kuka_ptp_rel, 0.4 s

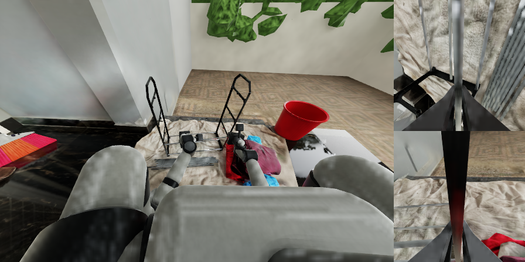R joints 19 8 -2 -111 7 21 -8, 590 -163 205, 93 18 -32, 14 -98 -12, 11. L joints 12 13 -23 -116 -100 35 -75, 531 149 178, 46 17 -87, -86 -16 -48, 8. Torso joints 41. Base. Camera 62 61 759, 70 1 -71, 2 -100 1

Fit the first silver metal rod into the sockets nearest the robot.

R: GRIP(0.0)
L: PTP_REL {A1 -0.86, A2 0.07, A3 0.21, A4 0.71, A5 0.38, A6 -0.56, A7 -0.09}
L: GRIP(0.0)
